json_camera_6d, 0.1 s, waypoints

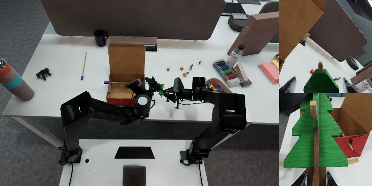R 134 -1 900, -95 -6 30, 22 -83 51, 22. L 46 -61 834, 16 -83 54, 71 -28 -64, 55. Camera 871, 3 -54 -84
{"right": {"position": [0.134, -0.001, 0.900], "rotation": [-0.219, -0.552, -0.805, 0.216, -0.832, 0.511], "gripper": 0.022}, "left": {"position": [0.046, -0.061, 0.834], "rotation": [-0.685, -0.484, -0.544, 0.712, -0.285, -0.642], "gripper": 0.055}}

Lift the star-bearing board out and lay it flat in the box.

{"right": {"position": [0.134, 0.000, 0.900], "rotation": [-0.216, -0.558, -0.801, 0.224, -0.827, 0.516], "gripper": 0.009}, "left": {"position": [0.048, -0.061, 0.834], "rotation": [-0.687, -0.485, -0.542, 0.710, -0.286, -0.644], "gripper": 0.026}}
